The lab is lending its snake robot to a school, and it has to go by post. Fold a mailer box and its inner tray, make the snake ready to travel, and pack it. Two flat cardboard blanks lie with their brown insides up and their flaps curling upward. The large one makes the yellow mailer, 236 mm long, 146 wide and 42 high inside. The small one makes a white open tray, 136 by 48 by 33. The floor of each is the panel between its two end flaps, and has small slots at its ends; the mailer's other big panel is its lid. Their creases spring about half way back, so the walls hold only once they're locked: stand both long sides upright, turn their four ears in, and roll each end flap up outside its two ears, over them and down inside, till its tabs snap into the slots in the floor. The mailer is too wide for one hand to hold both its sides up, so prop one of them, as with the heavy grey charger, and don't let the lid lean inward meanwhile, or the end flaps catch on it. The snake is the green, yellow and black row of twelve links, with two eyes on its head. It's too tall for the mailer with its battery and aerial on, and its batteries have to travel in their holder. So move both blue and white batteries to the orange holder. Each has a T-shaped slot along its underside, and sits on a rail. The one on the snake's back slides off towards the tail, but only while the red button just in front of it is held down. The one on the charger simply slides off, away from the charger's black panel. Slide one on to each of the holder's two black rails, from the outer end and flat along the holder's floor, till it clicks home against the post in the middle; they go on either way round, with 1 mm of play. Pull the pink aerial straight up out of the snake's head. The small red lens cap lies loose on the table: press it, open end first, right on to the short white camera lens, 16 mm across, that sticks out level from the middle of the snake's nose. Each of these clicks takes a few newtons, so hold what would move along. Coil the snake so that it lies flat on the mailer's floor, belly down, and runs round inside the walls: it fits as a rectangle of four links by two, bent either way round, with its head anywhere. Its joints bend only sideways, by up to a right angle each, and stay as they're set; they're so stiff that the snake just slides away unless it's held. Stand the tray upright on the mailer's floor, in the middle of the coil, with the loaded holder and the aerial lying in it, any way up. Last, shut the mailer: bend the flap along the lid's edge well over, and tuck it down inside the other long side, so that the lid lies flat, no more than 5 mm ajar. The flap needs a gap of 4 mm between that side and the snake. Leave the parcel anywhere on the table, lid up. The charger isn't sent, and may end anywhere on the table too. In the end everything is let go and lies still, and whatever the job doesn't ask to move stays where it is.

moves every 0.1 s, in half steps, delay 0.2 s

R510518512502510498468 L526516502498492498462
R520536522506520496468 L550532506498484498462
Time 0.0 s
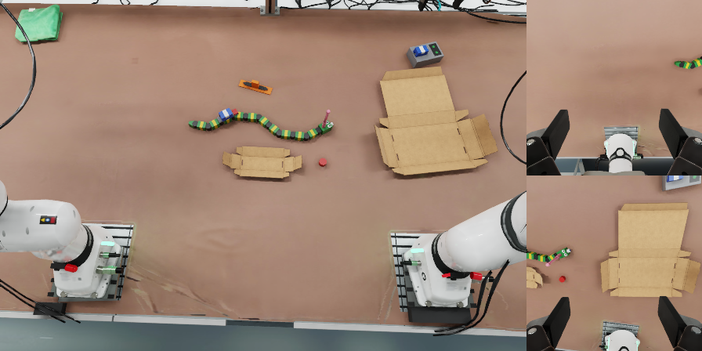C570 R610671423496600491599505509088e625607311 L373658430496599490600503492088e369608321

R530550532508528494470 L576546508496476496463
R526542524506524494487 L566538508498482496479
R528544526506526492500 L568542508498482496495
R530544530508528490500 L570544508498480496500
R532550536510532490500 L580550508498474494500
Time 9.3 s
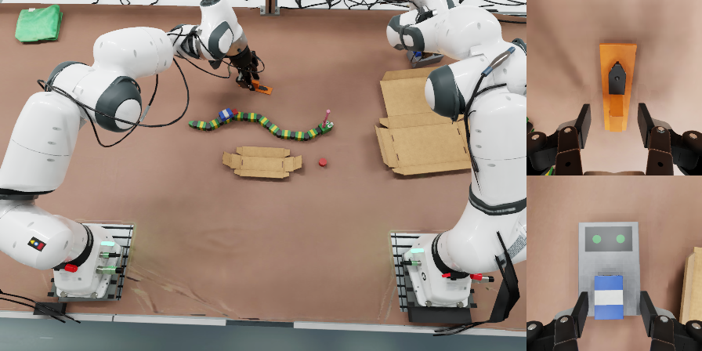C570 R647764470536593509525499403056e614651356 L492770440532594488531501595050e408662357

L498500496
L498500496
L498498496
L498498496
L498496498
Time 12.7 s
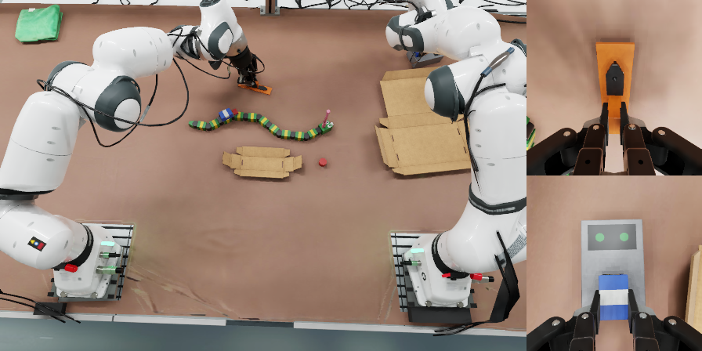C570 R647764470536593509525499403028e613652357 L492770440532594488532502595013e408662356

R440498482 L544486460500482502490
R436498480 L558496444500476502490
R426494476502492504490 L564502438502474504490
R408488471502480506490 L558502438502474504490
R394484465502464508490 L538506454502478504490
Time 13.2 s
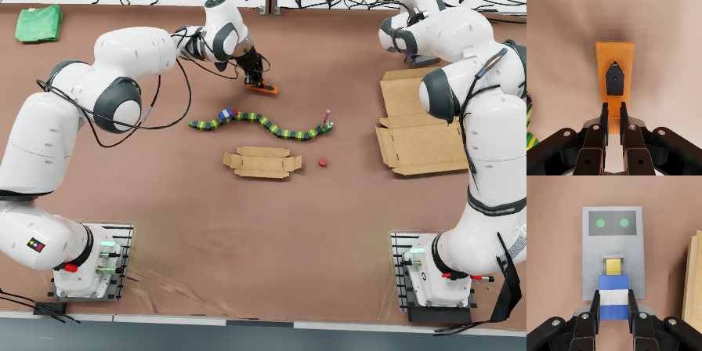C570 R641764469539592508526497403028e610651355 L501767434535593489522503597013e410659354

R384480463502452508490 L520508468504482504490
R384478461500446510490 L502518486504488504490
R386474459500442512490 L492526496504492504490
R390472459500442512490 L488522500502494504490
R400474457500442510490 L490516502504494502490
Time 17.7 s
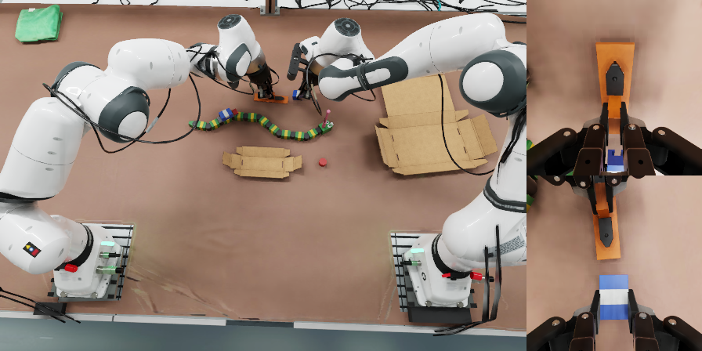C570 R532767425474596504519501598028e619640352 L507771428534594495511502599012e415657350

R466486508502494512490
R470484510502496510490
R472482510502498510490
R472482510502498510490
R472482508500498512490
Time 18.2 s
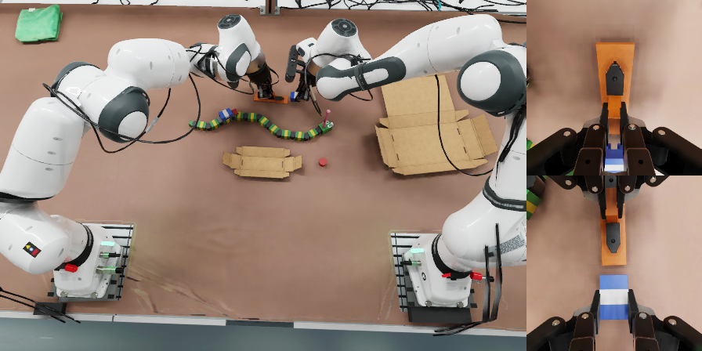C570 R530768425474596503514501599028e619642353 L507771428533594495511502599012e415657350

R476486508500500510490
R486492506500500508490
R492498504
R496500500
R496500498
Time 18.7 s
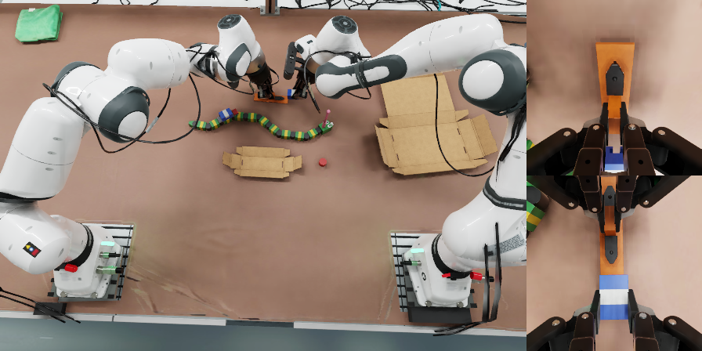C570 R527766426470595503513501599028e620643353 L507771428534594495511502599012e415657350

R496500498
hold
hold
hold
hold
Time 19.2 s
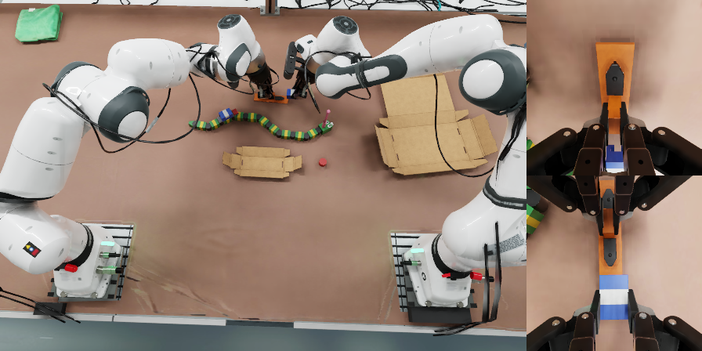C570 R527766426469595503513501599028e620644354 L507771428534594495511502599012e415657350

R500510494500498502490
R500520490500496504490
R502526488500494506490
R504528488498496504490
R504526492
R504520494
R496512498
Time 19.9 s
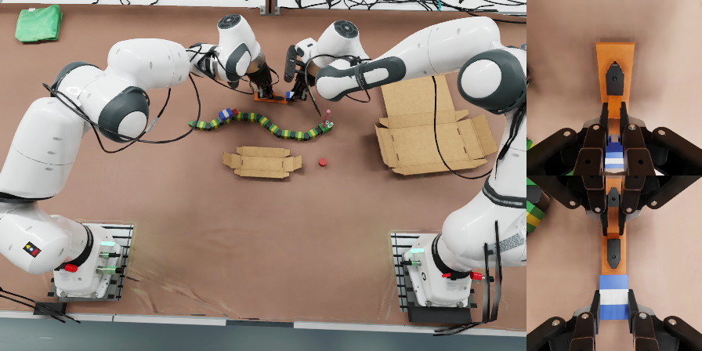C570 R526769425467594502510501599028e620645355 L507771428534594495511502599012e415657350

R492508500
R492504502
R492504504
R492504504
R492504504
R492504504
R492504504
R494504504
R498502504
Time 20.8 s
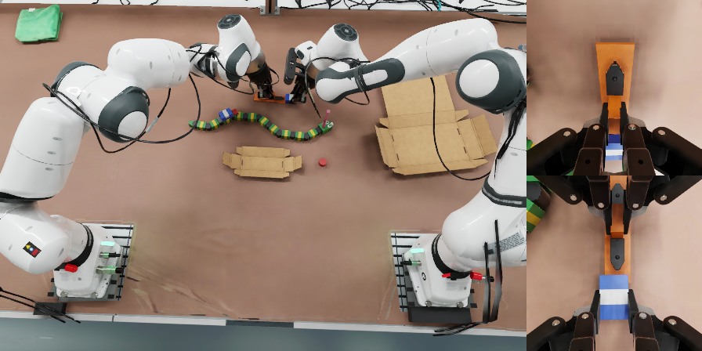C570 R525771424466594502510502599028e620647356 L507771428534594495511502599012e415657350

R502502502
R504502502
R506502502
R506502500
R506502500
R506502498
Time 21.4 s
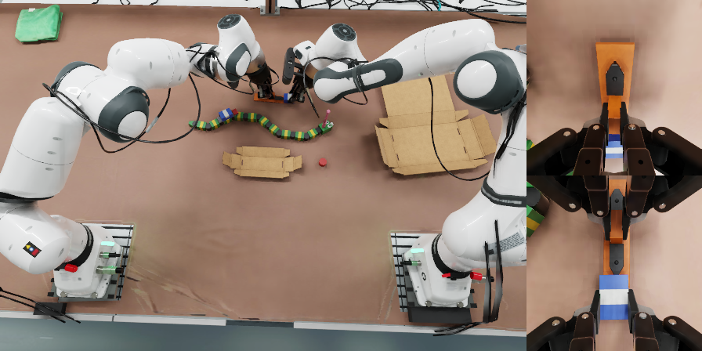C570 R524771425466594502510502599028e620648356 L507771428534594495511502599012e415657350

R506502498
R506502498
R506502498
R500502498
R494502498
R488502498500500500490
R482502498500500502490
R482502498
R476500500500500506490
R472500500500502510490
R472500502500502512490
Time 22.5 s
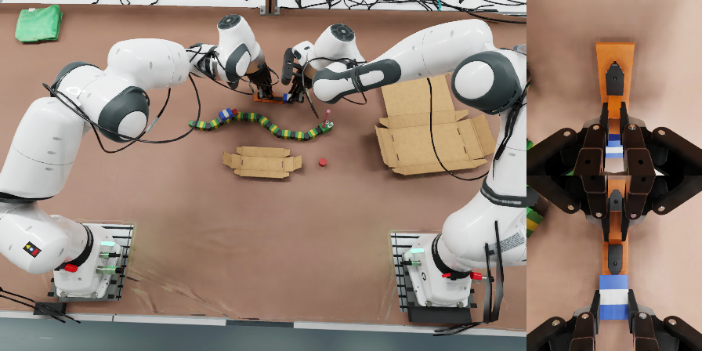C570 R523772425466594502509501600028e619648356 L507771427533594494511502599012e415657350

R474500500500502512490
R476500500500500510490
R478500498498500508490
R478500498498500508490
R480500498498500508490
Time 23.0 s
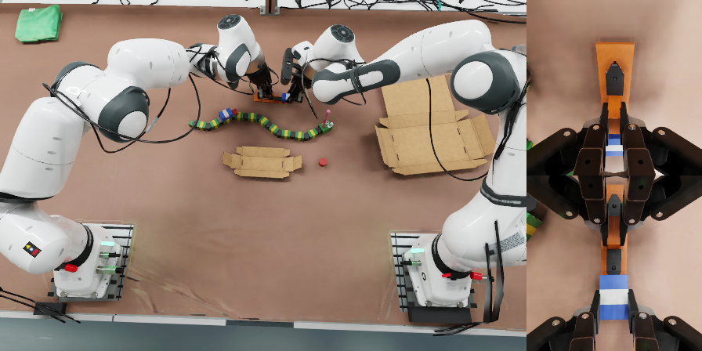C570 R522772425465594503510500600028e619648356 L507771427533594494511502599012e415657350

R480500496498500508490
R482500496498500508490 L504498500
R484500494498500506490 L506498498
R484498494 L506498498
R484498494 L506498498
R484498494 L506498498
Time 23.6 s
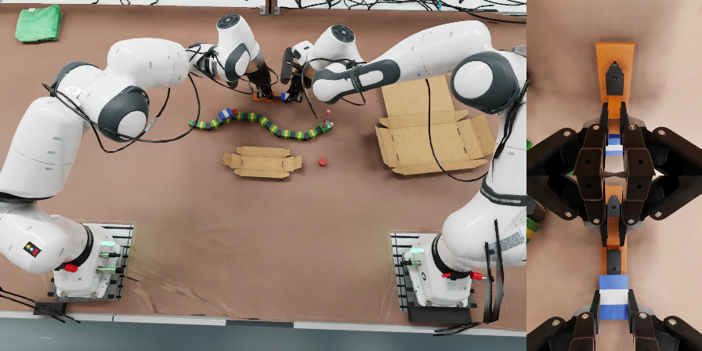C570 R521772426463593503511501599028e619650357 L506771428533594495511502599012e415657350

R484498494 L506498498
R486498494 L506498498
R486498494 L506498498
R486498494 L506498498
R486498494 L506498498
R488498494 L506498498
R488498494 L506498498
R488498494 L504498498
R488498494 L504498498
R488498494 L504498498
R488498494 L504498498
R488498494 L504498498
R488498494 L504498498
R488498494 L504498498
R488498494 L504498498
R476498496500498510490 L504498498
R466498498502498516490 L504498498
R454498500502498518490 L504500498
R446498500502498518490 L504500498
R452498498500500514490 L504500496
R448498498500500512490 L506500496
R446498498500498512490 L506500494
R442498496500498514490 L508500494
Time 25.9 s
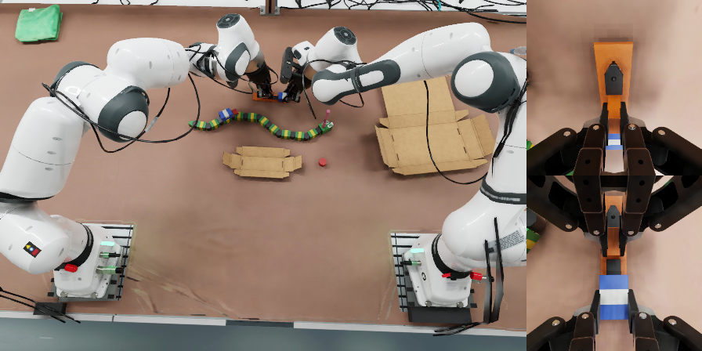C570 R519772427458591503511501599028e620652358 L506771428533594495511501599012e415657350

R446498496500498512490 L508500492
R448498494500498512490 L510500492
R458498494500498508490 L510500492
R500500500500500500490 L504502496
L504502496
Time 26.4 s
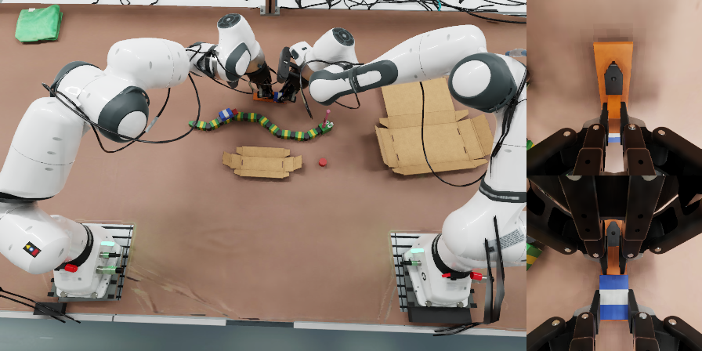C570 R515772427455589503511502599028e620654359 L507771428533594495512501599013e415657350

L504502496
L504502496
R500500500500500500527 L504502496498500498537
R500500500500500500527 L504502496498500498537
R500500500500500500527 L504502496498500498537
R500498500500500500518 L496506500500500500527
R502494504502500500506 L478516508500498504514
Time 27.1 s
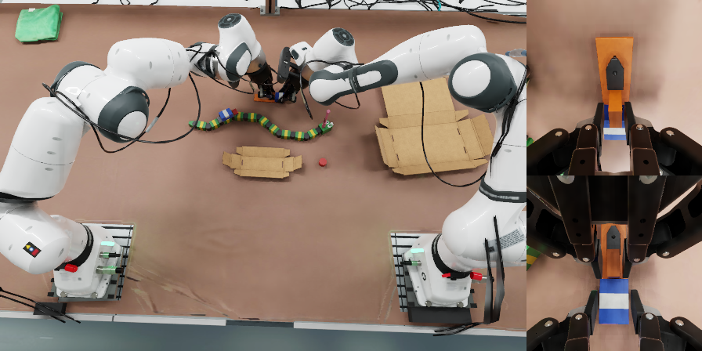C570 R515773426454589503511503599050e620655359 L510769426535593494513501599036e415657349

R504492506 L470518512
R504492504 L472490510
R506494502 L480460504
R506470500 L488442492
R506446498 L488432482
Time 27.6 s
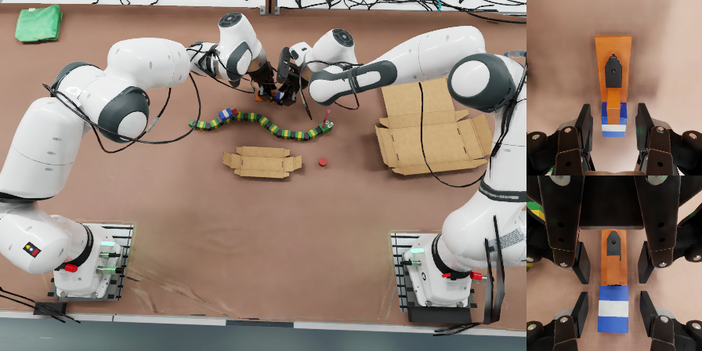C570 R514773427454589503511502599056e620655359 L508769429534594496512500599050e415655349

R514438500500504498500 L482442466
R528440500498508496500 L474458452
R548458498494516494500 L466478426496496502500
R564474494492524494500 L459490406496496502500
R570484492492530494500 L457494394
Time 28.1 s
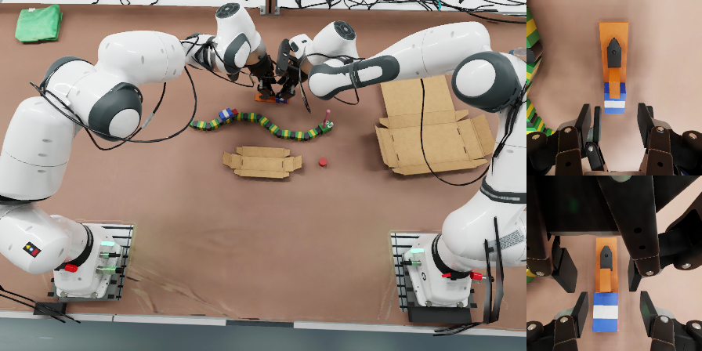C570 R513765430452588506513501599056e621651358 L508760427535594496512500599050e413650347

R576488496492534494500 L453496384498496502500
R578490498494536494500 L451492384
R580490500494538494500 L449492384
R564490496496528494500 L457490410502500500500
R566490496496530494500 L457490410
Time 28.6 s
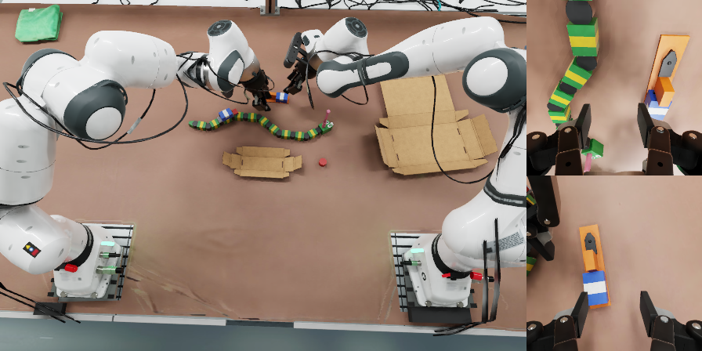C570 R523762433454588511532505595056e623645355 L503761409536593495508502600050e410637341

R566490498494532494500 L457492408
R572490500494536494500 L455496398502500500500
R562490498496528494500 L464494416
R564490498496530494500 L461494414
R566488500496534494500 L461496412502500500500
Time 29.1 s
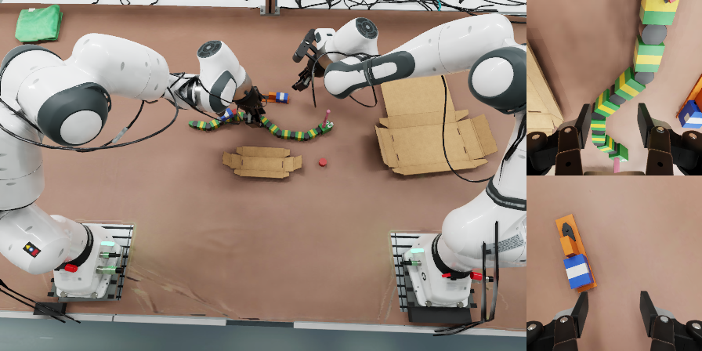C570 R531760435457589517548507588056e624640352 L498762394537593496507502600050e407629335

R570490502496538494500 L459498408
R580488506494544494500 L457504402502500500500
R586486507494548494500 L455508400500500500500
R572486502496540494500 L462502422
R576486504496542494500 L472496452
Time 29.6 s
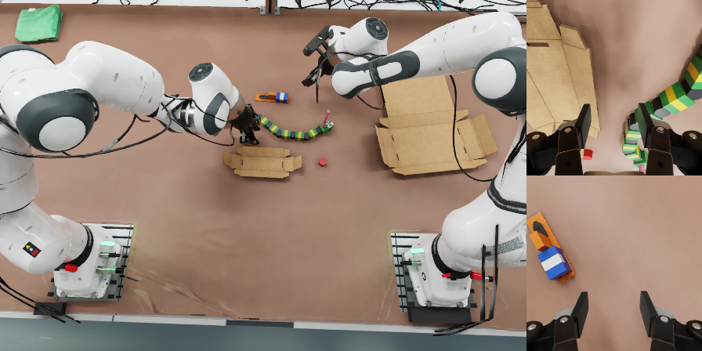C570 R542760439462590522566509575056e623636349 L493765379537593496505502600050e405624331

R580486504494548496500 L480488478
R592486507494554496500 L488484490
R598486511494556496500 L490484492
R600486511494558496500 L492484490
R598486509494558496500 L494484488
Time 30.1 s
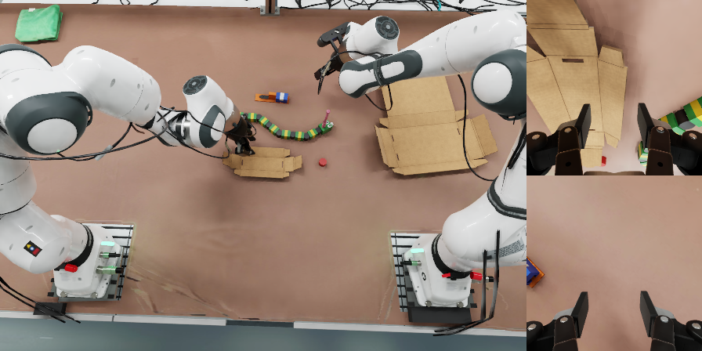C570 R556759443471591529584510553056e621632345 L490766374537593496504502600050e404623329

R596486509494558496500 L494486490
R594488509494558496500 L494490494
R596488509494558498500 L496494498
R596490509492558498500
R598492507490558498500
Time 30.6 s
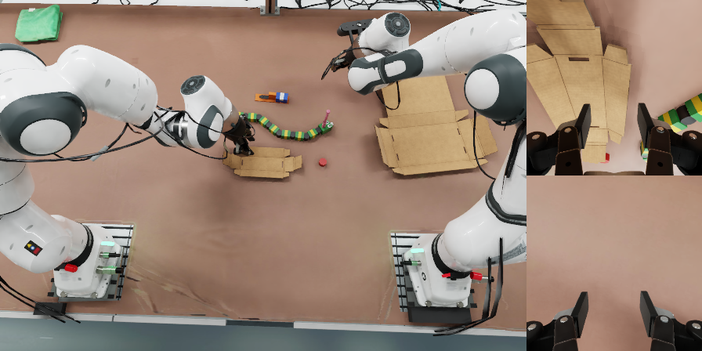C570 R572758449483592535597511520056e617629342 L489764373537593496506502600050e403621328

R598492507490558498500 L502504500
R594492511490558498500 L502504500
R592492515492560496500 L502504500
R590494517492560496500 L502504502
R590496519492558498500 L502504502
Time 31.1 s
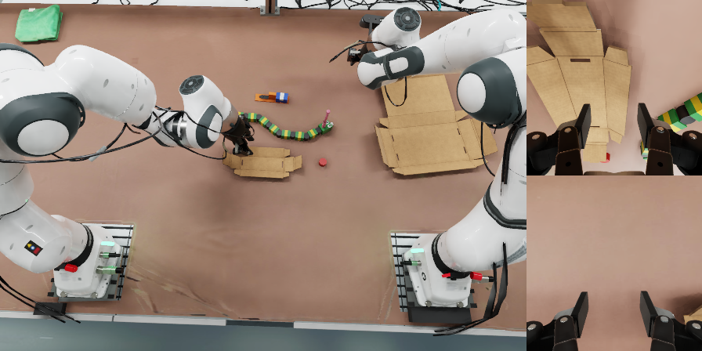C570 R589758453495594534598511485056e614628341 L489764373537593496506502600050e403621328

R590500523492558498500 L502504502
R592504527492558498500 L502504502
R594510529492558496500 L504504502
R592514531492558496500 L504504502
R590516533492558496500 L504504502
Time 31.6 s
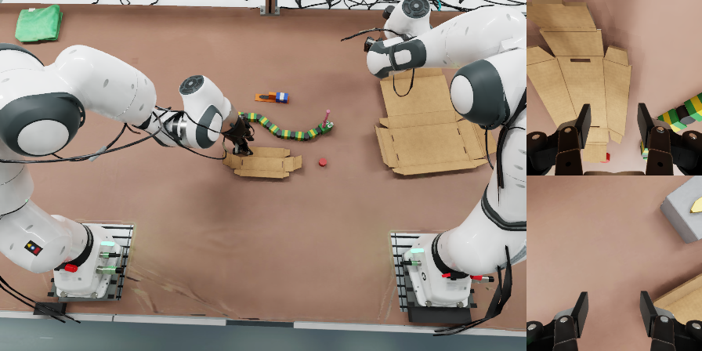C570 R606756456507595530587509451056e612629341 L489764373537593496506502600050e403621328

R590514533492560496500 L504504502
R592514535494560496500 L504504502
R594512535494560494500 L504502502
R594512535494558494500 L504502502
R596512535492558494500 L504502502
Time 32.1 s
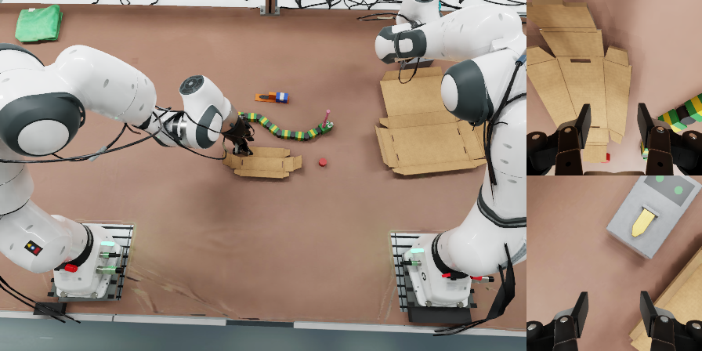C570 R621758461515597521564506424056e611634346 L489764373537593496506502600050e403621328

R592510533494556494500 L504500502
R584510534494550494500 L504500502
R576512530496544494500 L504500502
R566514524496536496500
R558516520496532496500
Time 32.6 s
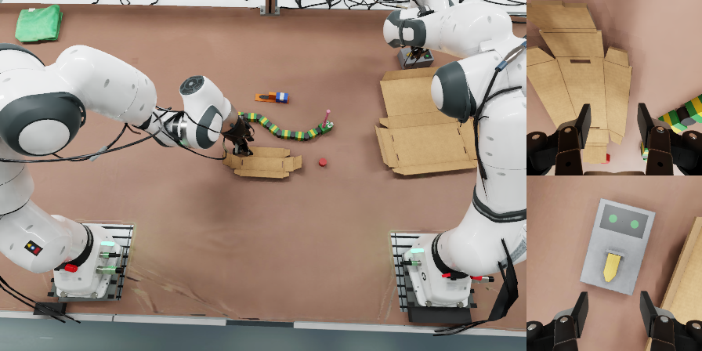C570 R635759466521597511538502408056e612642351 L489764373537593496506502600050e403621328

R552516516496526496500
R546512514496522494500
R542510512498520494500
R540510510498520494500
R540510508498520496500
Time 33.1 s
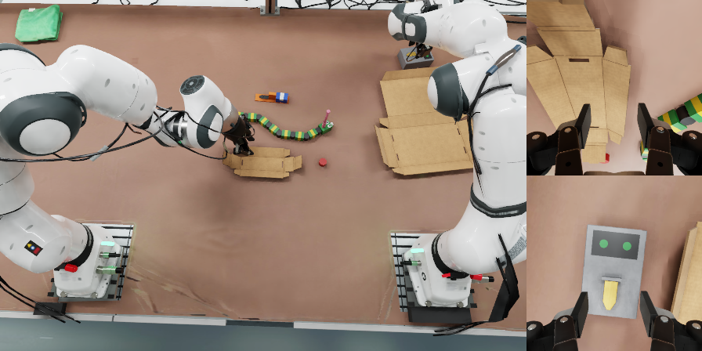C570 R640761468523597507526501404056e614648355 L490764373537593496506502600050e403621328

R542508506498518496500
R538506506498516496500
R534504504498512496500
R528502502498510496500
R524500500498508496500
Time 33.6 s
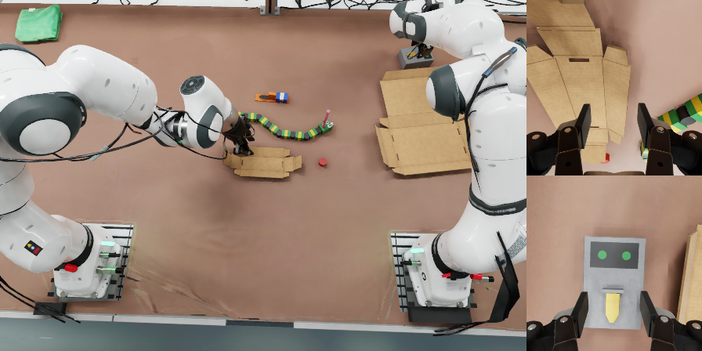C570 R643762469523597505521500402056e614651356 L490764373537593496506502600050e403621328

R524500500498508496500
R524500498498508496500
R522500500498508496500
R516502500500504496500
R508502502
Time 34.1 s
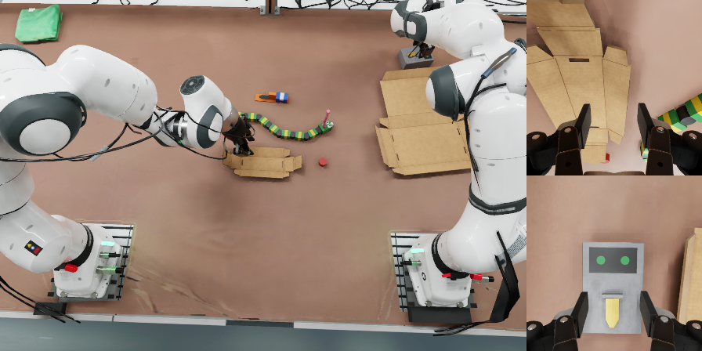C570 R645762469524597504518499402056e615652357 L490764373537593496506502600050e403621328

hold
hold
hold
hold
hold
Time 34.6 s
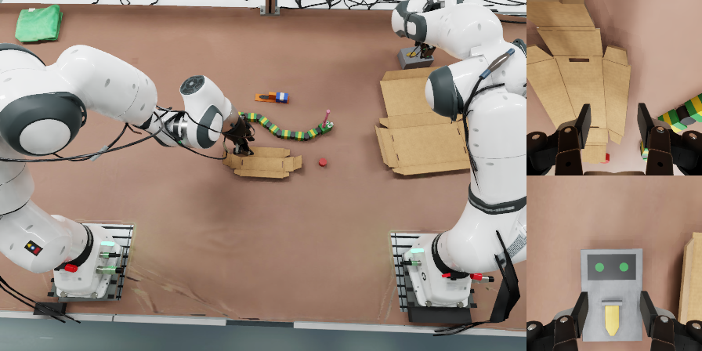C570 R646763470525597504517499401056e615653357 L490764373537593496506502600050e403621328

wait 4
R502516498500500498532 L500514500502500500520
R500532498500500498532 L502524500502500500520
R500542500500502500530 L502534500500500500520
R500538500500502500516 L500530500500500500507
R498536504 L502526502
R496530506 L506520504
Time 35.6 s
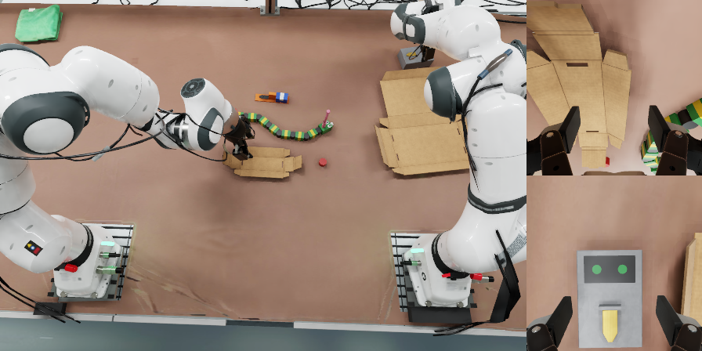C570 R647767469526597503516498401087e615654358 L489768373537593497506501600070e404623330

R496526508 L506518504
R494526508 L506516504
R494526508 L506516504
R494526508 L506516504
R494526508 L506516504
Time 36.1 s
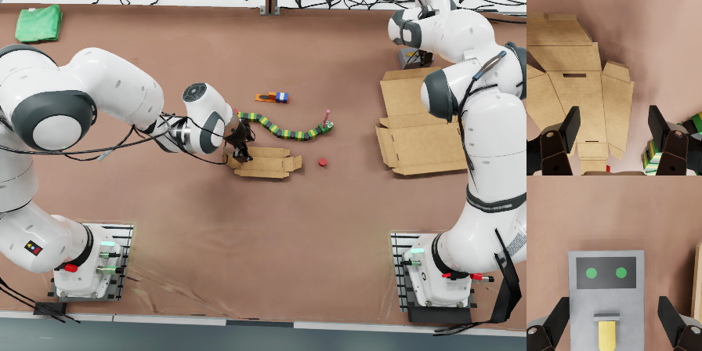C570 R647770469527596502516498401087e614657359 L489771373536593497506501600070e405625331

R494522508 L504512504
R494516508 L504508504
R494510508 L504504504
R494508508 L504502504
R494506508 L504500504
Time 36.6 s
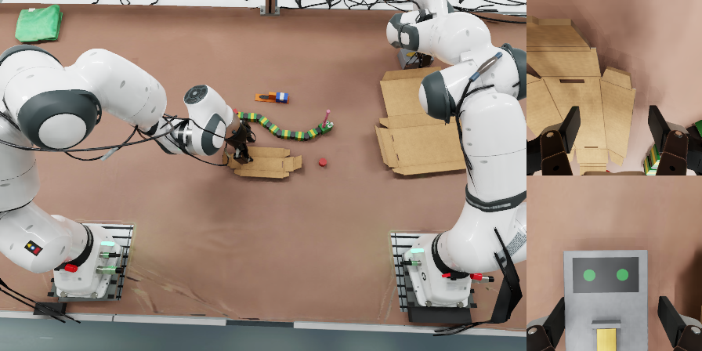C570 R647773469527596502516498401087e614658359 L490773373536593497506501600070e406626333

R494508506 L502500504
R496508504
R498506502
R498504502
hold
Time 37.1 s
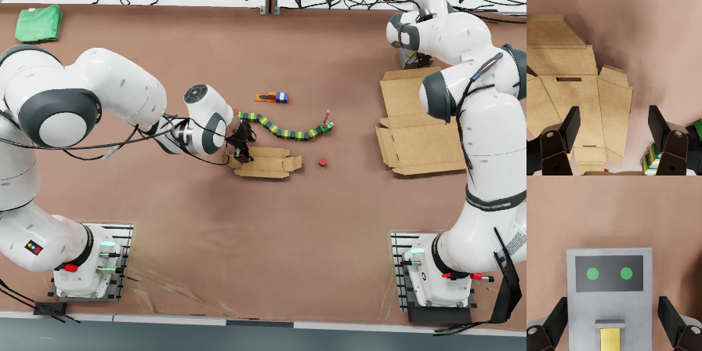C570 R647774469526597503516499401087e615659360 L490773373537593497506501600070e406627333

hold
hold
hold
hold
hold
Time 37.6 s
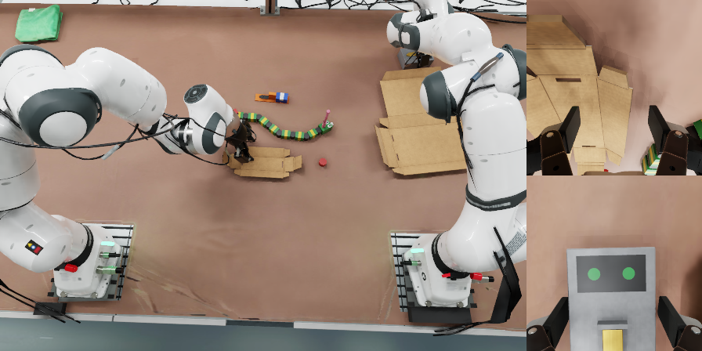C570 R646774470525597503515499401087e615659360 L490773373537593497506501600070e406627334

R500498498500498498460 L500500500500500500460
R500498498500498498460 L500500500500500500460
R500498498500498498460 L500500500500500500460
R500500496498500498460 L500500500500500500460
R500500496498500498460 L500500500500500500463
R500500496498500498460 L500500500500500500471
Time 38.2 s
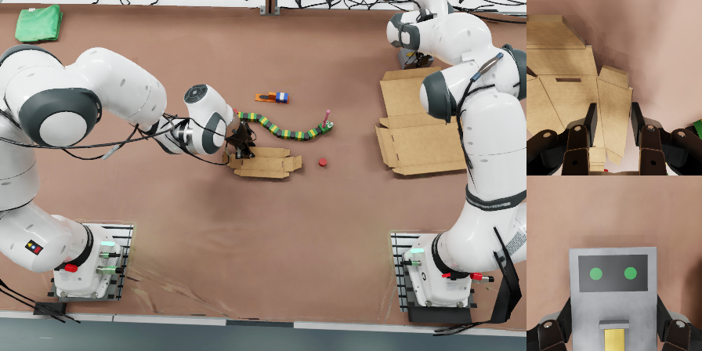C570 R646774470525597504515500401073e615659360 L490773373537593497506501600029e406627334

R500500496 L498504498500500500479
R500500496 L492510496498500502484
R500500496 L490512496498500502485
R500500496 L490512496498500502485
R500500496 L490512496
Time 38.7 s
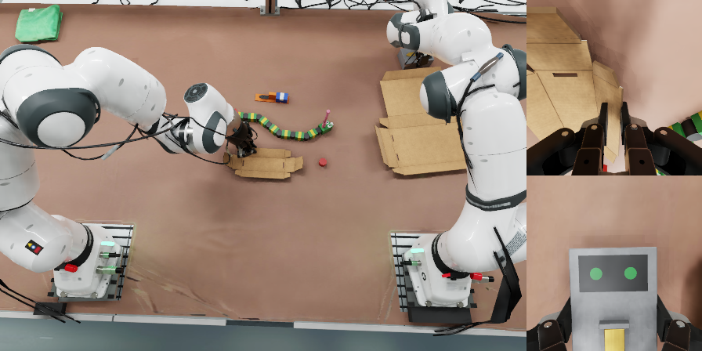C570 R646774470525597504516500401073e615659360 L491771374538592497506500600015e406626333

R500500496 L490512496
R500500496 L490512496
R500500496 L490512496
R500500496 L490510494
R500500496 L490508494
R500500496 L490502490
R500500496 L490496486
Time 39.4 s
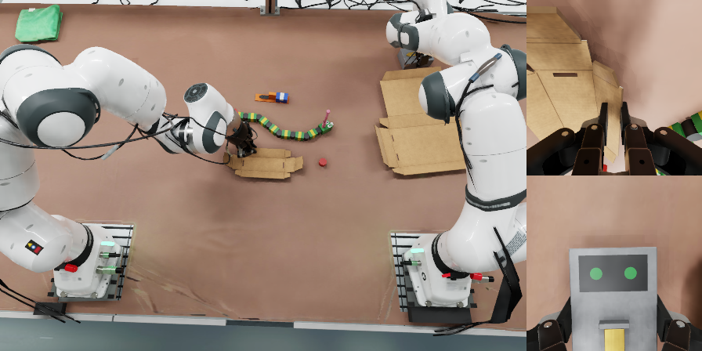C570 R646774470526597503516499401073e615660360 L491771374538592497505500600015e406626333

R500500496 L490492484
R500500496 L488488480
R500500496 L486486478498500502487
R500500496 L484486476498500502488
R500500496 L482488474498500504489
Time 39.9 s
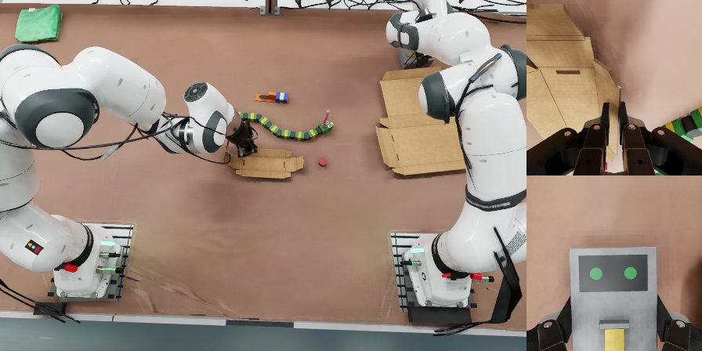C570 R646774470526597503516499401073e615660360 L492770373539592497505501600010e405626333

R500500496 L480490474498502504491
R500500496 L478492476500502504491
R500500496 L478494478500500504492
R500500496 L478494478
L478494480
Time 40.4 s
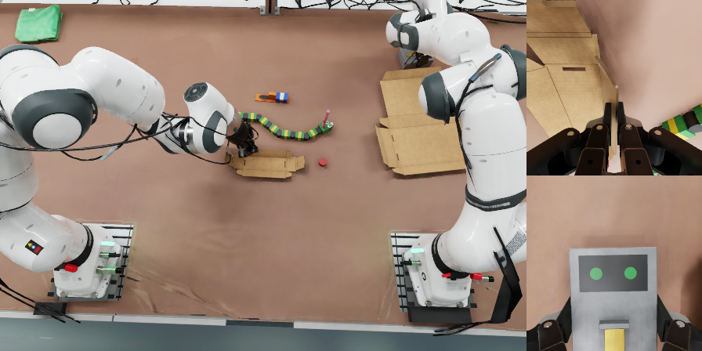C570 R646774470526597503516499401073e615660360 L492769373539592497506501600007e405625332

L478494480
L478496482
L482498488
L488500494500500502495
L496500498
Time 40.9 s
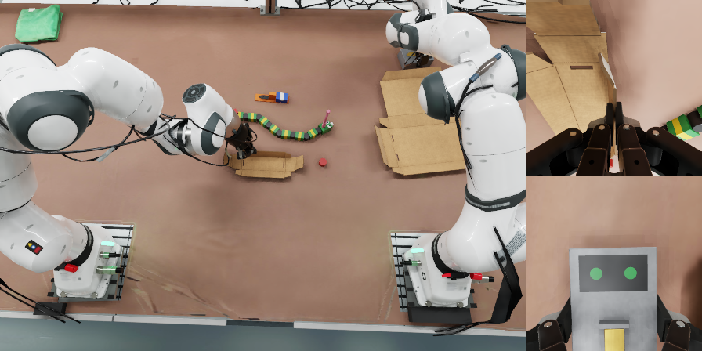C570 R646774470526597503516499401073e615660360 L490768370538592497506501600004e404624331

hold
L502500504
L502500504
L502500504
L502500504
L502500504
L502500504
L502500504
L502500504
R500470498 L502500504
R500440498 L502500504
R500422500 L502500504
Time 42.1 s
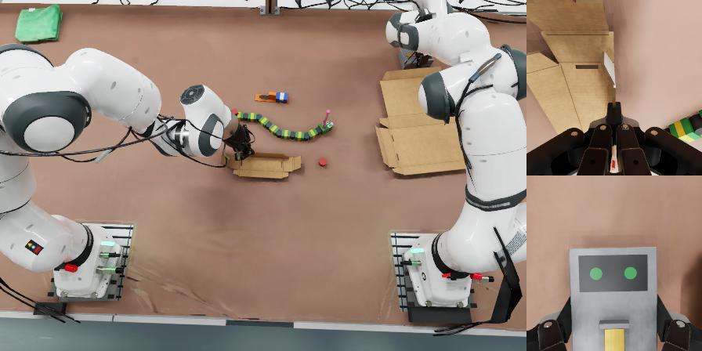C570 R646774470526597502515498401073e615659360 L489768370538593497506501600003e404623330

R502394510 L502500504
R506366526510496500490 L502500504
R508358542516496500490 L502500504
R512366552518494500490 L502500502
R510358550518492500490 L502500502
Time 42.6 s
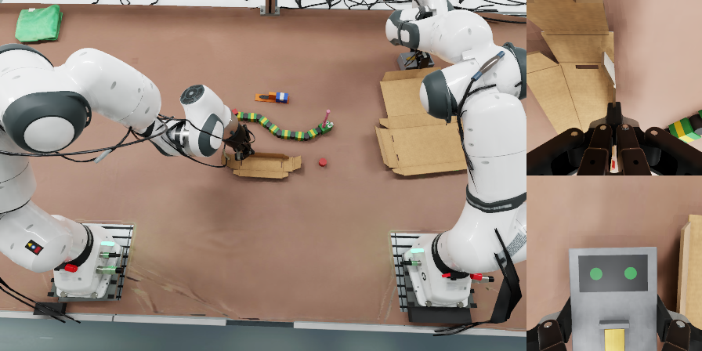C570 R644770463525597495513491401073e614656358 L489768370538593497506501600003e404623330

R506354544518490498490 L504500502
R492350534518482498490
R478346524518474498490
R462354510518466500490 L504478500
R452366500518460502490 L504456500
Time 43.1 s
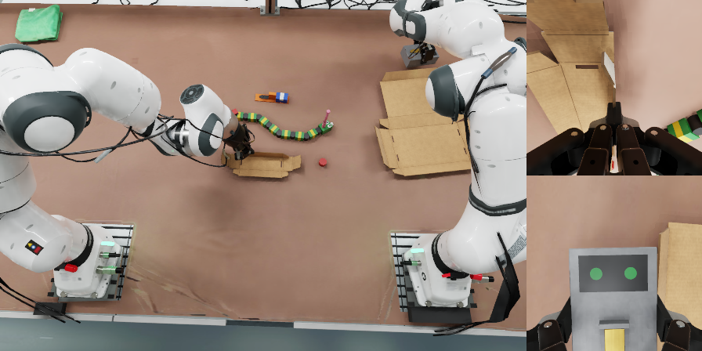C570 R643761462525597496516491402073e613649355 L489768370538593497506501600003e404623330

R444386494520454502490 L504446504
R440400490520452504490 L500442506
R452410500522458504490 L498450504500500502497
R448414500522458504490 L492454528500498502497
R446414504522456506490 L488458550
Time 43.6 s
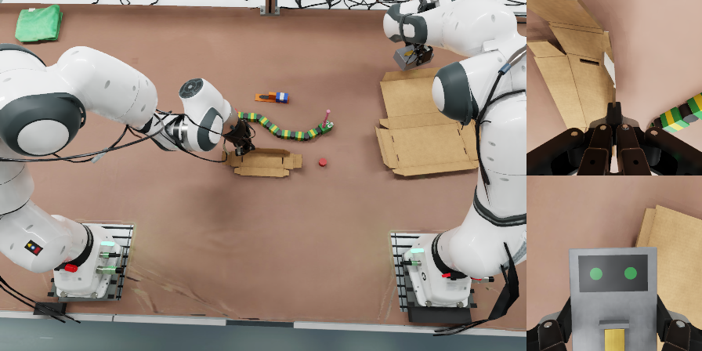C570 R632753453525597499537490408073e609636346 L490763372538592497505501600003e403621328

R448412512522458506490 L488462558
R440408510522456508490 L490466562500498502497
R434406510524454508490 L494472558
R438404516524458508490 L496478546498498500497
R434402514524458510490 L498486526
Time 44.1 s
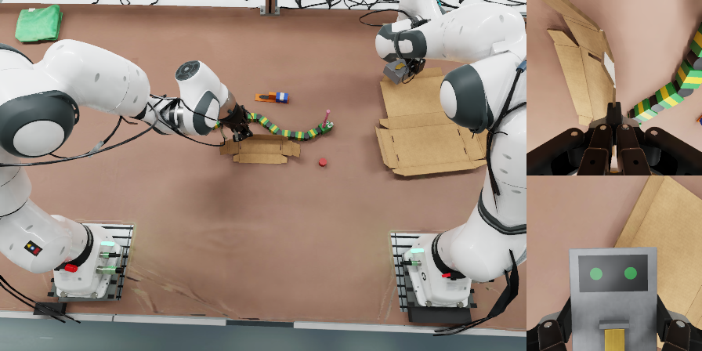C570 R621754441524597504559489420073e608627337 L488757384538593499503500600003e401619327

R428400512524456510490 L500492510
R436398520524458510490
R432394518524458512490
R426392516524456512490
R432392522526460512490
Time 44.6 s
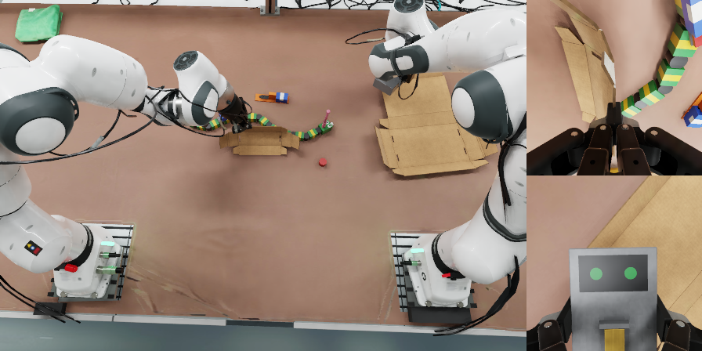C570 R610754432521597508574489434073e608621331 L488755387538592499502500600003e400619327

R426388518526458512490
R420386516524456514490
R426386522524460514490
R420384520524458516490
R418382520524456516490
